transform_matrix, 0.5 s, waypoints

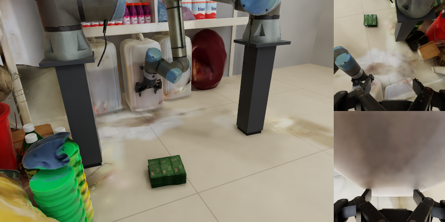R 386 47 123, 57 3 -82, 6 -100 1, 88. L 288 243 562, -16 2 -99, 10 99 0, 88. Camera -839 280 576, 88 -25 -42, -29 -96 -3
right matrix: 0.820 0.062 0.569 0.386 0.055 -0.998 0.030 0.047 0.569 0.006 -0.822 0.123; gripper: 0.088
left matrix: -0.981 0.105 -0.164 0.288 0.104 0.994 0.016 0.243 0.165 -0.001 -0.986 0.562; gripper: 0.088

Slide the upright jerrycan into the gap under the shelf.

right matrix: 0.802 0.069 0.594 0.405 0.054 -0.998 0.042 0.048 0.595 -0.001 -0.803 0.141
left matrix: -0.981 0.105 -0.165 0.288 0.104 0.994 0.017 0.243 0.166 0.000 -0.986 0.562
